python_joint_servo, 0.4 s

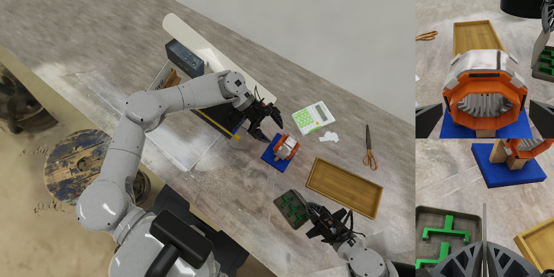R joints 84 -33 -122 -112 63 -21 29, 372 -304 91, 43 59 -68, 90 -35 26, 3. L joints 2 -65 12 -57 -71 1 -58, 529 -58 133, -3 -88 -47, -100 4 -1, 84. Camera 119 -26 954, 28 20 -94, 57 -82 0
right.servo_j([1.469, -0.576, -2.130, -1.960, 1.104, -0.368, 0.498])
right.gripper.move(0.003)
left.servo_j([0.037, -1.132, 0.216, -1.002, -1.240, 0.023, -1.018])
left.gripper.move(0.084)

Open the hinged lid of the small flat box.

right.servo_j([1.321, -0.518, -1.928, -1.787, 1.250, -0.259, 0.751])
right.gripper.move(0.000)
